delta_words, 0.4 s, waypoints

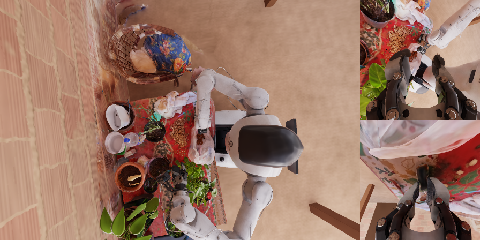R 139 1438 134, -3 97 25, -99 0 -13, 13. L -8 984 -178, -7 63 78, 67 -55 50, 34. Camera 1452, 0 100 7, 100 0 0

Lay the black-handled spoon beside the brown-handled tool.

R left 2 up 1 tipaway 0 open 11 L open 1
